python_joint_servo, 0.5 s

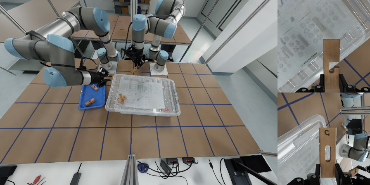R joints 86 -68 65 -45 -68 -254, 482 -175 354, -59 44 -68, -62 30 73, 28. L joints -119 -86 -94 -89 90 14, 345 34 345, 0 0 -100, -68 -73 0, 28. Camera 870 7 819, -49 7 -87, 2 100 6
right.servo_j([1.495, -1.188, 1.126, -0.790, -1.183, -4.428])
right.gripper.move(0.028)
left.servo_j([-2.076, -1.506, -1.649, -1.555, 1.576, 0.236])
left.gripper.move(0.028)

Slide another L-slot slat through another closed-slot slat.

right.servo_j([1.723, -0.983, 0.867, -0.504, -0.993, -4.331])
right.gripper.move(0.000)
left.servo_j([-2.092, -1.567, -1.579, -1.563, 1.576, 0.192])
left.gripper.move(0.000)
